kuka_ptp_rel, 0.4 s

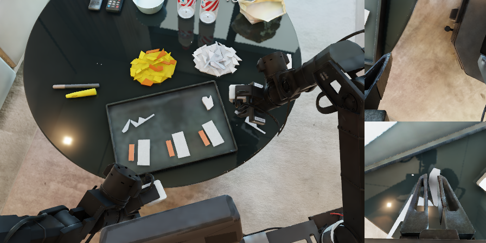R joints 3 128 -61 1 24 -65, 371 -242 40, 14 43 -89, 94 -34 -1, 11. L joints -49 102 -29 -8 -2 29, 174 91 102, 7 -34 -94, -98 -20 0, 99. Camera 103 6 819, 34 -9 -94, -25 -97 0

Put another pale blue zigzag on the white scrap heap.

R: PTP_REL {A1 0.02, A2 -0.19, A3 -1.08, A4 1.63, A5 0.03, A6 -0.50}
R: GRIP(0.0)
L: GRIP(99.5)
